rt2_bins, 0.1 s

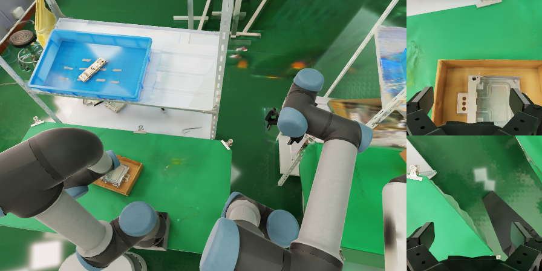R 319 -245 557, -2 -1 -100, -66 -75 3, 85. L 297 549 281, 48 -14 -86, -28 -96 0, 85. Camera -158 37 1311, 51 1 -86, 6 -100 3

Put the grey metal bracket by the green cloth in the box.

1 128 128 128 128 128 128 0 128 128 128 128 128 128 0
